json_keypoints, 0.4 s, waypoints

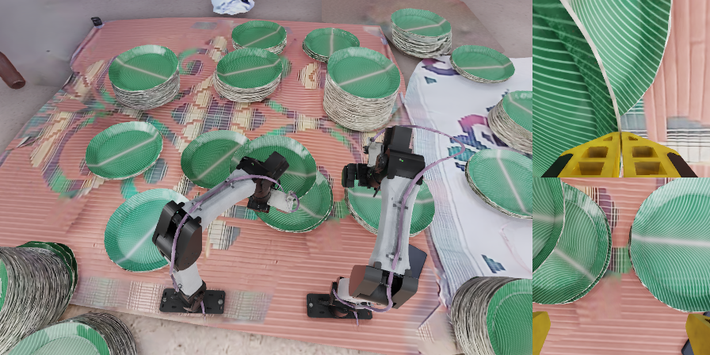R 285 -279 299, 46 1 -89, -3 -100 -2, 94. L 286 17 150, 22 -6 -97, -95 23 -23, 1. Camera -185 -5 982, 57 2 -82, 3 -100 0
{"right": {"points": [230.0, -279.7, 405.9, 286.3, -221.6, 300.4, 283.4, -335.7, 297.8]}, "left": {"points": [259.5, 23.9, 266.7, 276.0, 19.4, 147.5, 295.8, 14.5, 152.2]}}

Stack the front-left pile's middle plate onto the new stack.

{"right": {"points": [230.0, -279.6, 405.8, 286.1, -221.3, 300.4, 283.3, -335.7, 297.7]}, "left": {"points": [224.1, -17.3, 263.5, 248.7, -20.4, 145.6, 267.6, -23.8, 151.3]}}
